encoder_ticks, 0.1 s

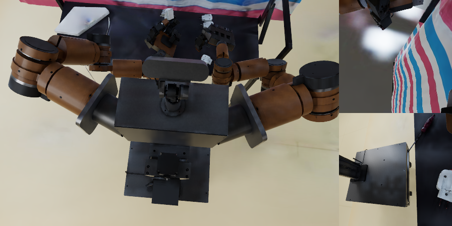R joints 139 -91 12 94 -15 -111 -71, 396 -130 128, -28 47 -84, -61 59 54, 69, tips -95 -70 152, -116 -141 156, -93 -160 152, -37 -90 43, -19 -109 36. L joints -128 -106 -28 51 53 -69 -69, 500 48 198, 31 -33 89, 63 -63 -45, 32, tips -95 76 147, -102 122 148, -66 124 145, -36 90 44, -19 110 34. Camera -296 -2 1281, 27 1 -96, 8 -100 1
3629,1013,2189,3113,1874,783,1237,69,-95,-70,152,-116,-141,156,-93,-160,152,-37,-90,43,-19,-109,36,593,843,1728,2624,2646,1265,1268,32,-95,76,147,-102,122,148,-66,124,145,-36,90,44,-19,110,34

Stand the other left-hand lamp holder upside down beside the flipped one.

3622,1015,2200,3119,1870,787,1255,68,-94,-70,152,-116,-141,156,-93,-160,152,-37,-90,43,-19,-109,35,592,850,1749,2627,2654,1251,1305,31,-96,76,147,-102,122,148,-66,125,145,-37,90,43,-19,110,34
